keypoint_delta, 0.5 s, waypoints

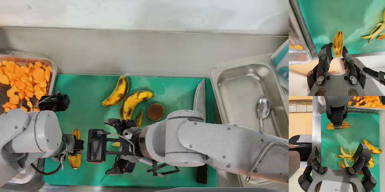R -88 871 113, -69 72 2, 2 0 100, 117. L -181 911 115, 14 99 0, 99 -14 5, 28. Camera 966, 0 96 27, 100 0 0

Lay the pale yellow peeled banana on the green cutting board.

R496500496496497496499499505 L482502498568461498588487501
